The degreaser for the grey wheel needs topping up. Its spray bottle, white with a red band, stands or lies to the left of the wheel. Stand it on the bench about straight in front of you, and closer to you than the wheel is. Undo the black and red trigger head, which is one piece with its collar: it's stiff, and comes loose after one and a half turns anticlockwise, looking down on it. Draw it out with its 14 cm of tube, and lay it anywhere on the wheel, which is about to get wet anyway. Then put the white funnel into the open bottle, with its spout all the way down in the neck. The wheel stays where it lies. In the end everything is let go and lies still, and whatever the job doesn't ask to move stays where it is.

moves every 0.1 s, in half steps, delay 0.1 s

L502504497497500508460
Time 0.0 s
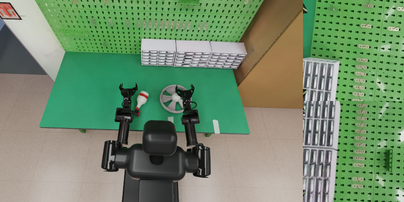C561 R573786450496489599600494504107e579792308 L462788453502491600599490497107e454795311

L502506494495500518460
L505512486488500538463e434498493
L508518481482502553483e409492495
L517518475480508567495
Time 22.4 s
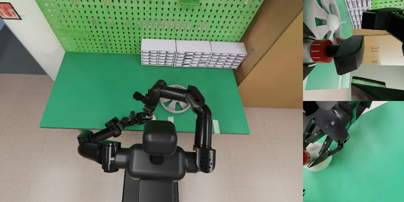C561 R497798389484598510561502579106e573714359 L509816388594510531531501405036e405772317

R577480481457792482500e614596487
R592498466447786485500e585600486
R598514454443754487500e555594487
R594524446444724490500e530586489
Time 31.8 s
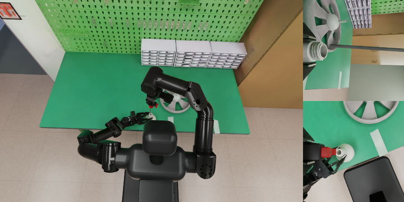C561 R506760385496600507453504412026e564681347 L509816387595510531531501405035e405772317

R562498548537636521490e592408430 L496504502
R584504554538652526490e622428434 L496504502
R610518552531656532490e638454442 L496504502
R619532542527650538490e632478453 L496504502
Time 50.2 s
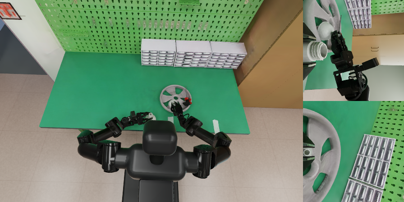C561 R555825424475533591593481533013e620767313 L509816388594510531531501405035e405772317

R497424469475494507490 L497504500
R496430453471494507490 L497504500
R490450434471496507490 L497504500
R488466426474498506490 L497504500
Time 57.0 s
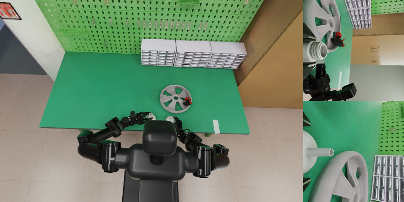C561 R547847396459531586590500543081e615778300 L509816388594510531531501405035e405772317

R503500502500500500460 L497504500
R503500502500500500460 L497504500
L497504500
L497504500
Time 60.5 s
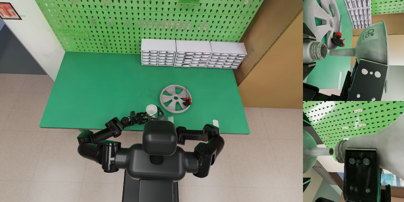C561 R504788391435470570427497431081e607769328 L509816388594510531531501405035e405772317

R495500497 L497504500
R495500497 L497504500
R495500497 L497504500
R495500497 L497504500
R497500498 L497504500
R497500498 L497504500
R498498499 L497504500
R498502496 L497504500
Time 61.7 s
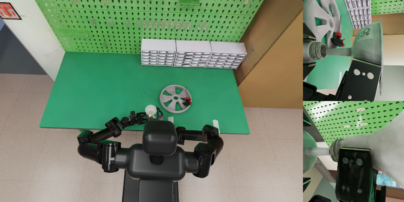C561 R503790390435469570427499432081e606770327 L509816388594510531531501405035e405772317

R500512500 L497504500
R498514499 L497504500
R498514499 L497504500
R498514499 L497504500
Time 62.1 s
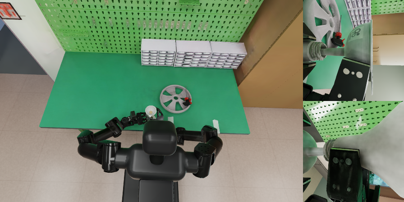C561 R503792391435469570427499432081e605772327 L509816388594510531531501405035e405772317

R500514500 L497504500
R498512499 L497504500
R498512499 L497504500
R498514499 L497504500
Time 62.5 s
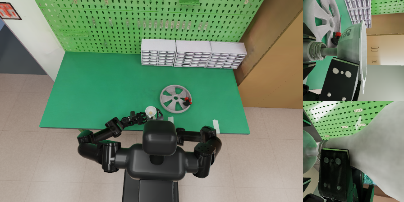C561 R503795391435469570427499432081e603773326 L509816388594510531531501405035e405772317

R500512500 L497504500
R500512500 L497504500
R498514499 L497504500
R498514499 L497504500
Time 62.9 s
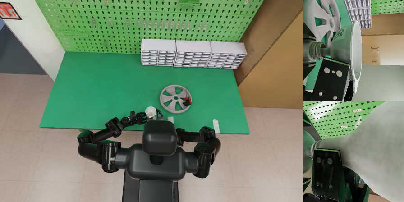C561 R503797391435469570427499432081e602774326 L509816388594510531531501405035e405772317

R498514499 L497504500
R500514500 L497504500
R498510499 L497504500
R498510499 L497504500
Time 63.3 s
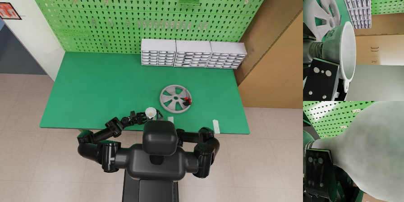C561 R503800391435469570427499432081e600776325 L509816388594510531531501405035e405772317

R500510500 L497504500
R500512500 L497504500
R500514497 L497504500
R500500500500500500490 L497504500
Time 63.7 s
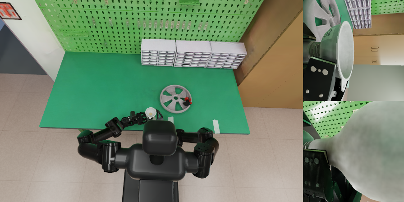C561 R503800391436468569427499432081e599776325 L509816388594510531531501405035e405772317

L497504500
L497504500
L497504500
L497504500
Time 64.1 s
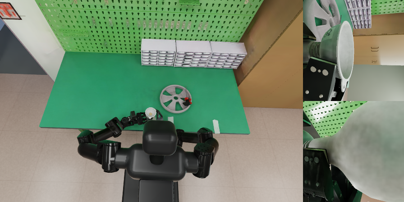C561 R503800391435468569427499432081e599777325 L509816388594510531531501405035e405772317

R502502501500500500523 L497504500500500500540
R500502500500500500523 L497504500500500500540
R500502500500500500521 L499502502500500500535
R500500500500500500507 L503492500501500498516
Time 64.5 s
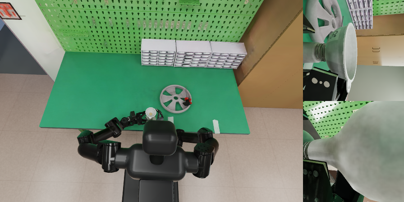C561 R503800391435468569427499432102e599776325 L508818388594511532532501405072e405772316

L503492500
L502494501
hold
hold
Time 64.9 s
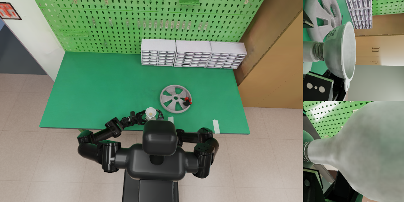C561 R503800391435468569427499432103e600776325 L509817388594510532532501405075e404772316

R506498492 L490498498
R513498485 L480496493
R534500465 L454496485
R551500448 L436494477
R560502442 L422496475
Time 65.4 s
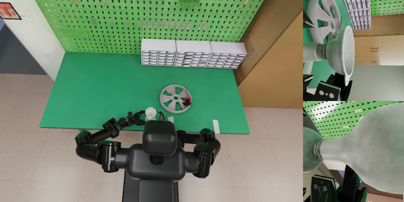C561 R508799384435468569427499431103e605775322 L501815385594510532532502405075e401769314

R560500442 L423496473
R544500458 L445498481
R530502475 L466500486
R514500490 L486498492
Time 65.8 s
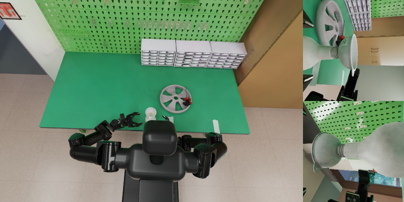C561 R516799376435468569427499431103e612773317 L489814381594510532532502405075e395764310

R505502496 L495502497
hold
hold
hold
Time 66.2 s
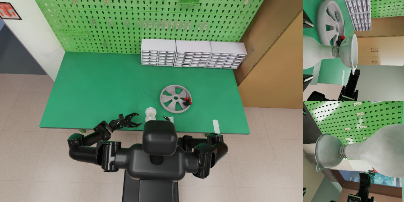C561 R517799375435468569427499432103e613772316 L489814381594510532532501405075e395763309

hold
hold
hold
hold
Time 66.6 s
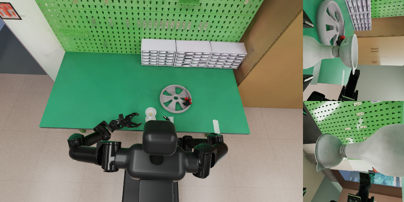C561 R517799375435468569427499432103e613772316 L489815381594510532532501405075e395763309

hold
hold
hold
hold
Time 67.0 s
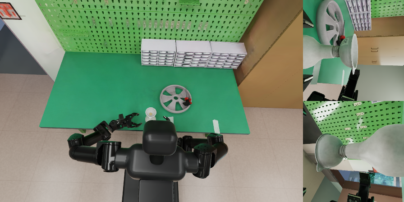C561 R517799375435468569427499432103e613772316 L489815381594510532532501405075e395763309

hold
hold
hold
hold
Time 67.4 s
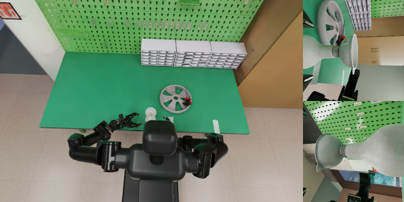C561 R517799375435468569427499432103e613772316 L489815381594510532532501405075e395763309

done
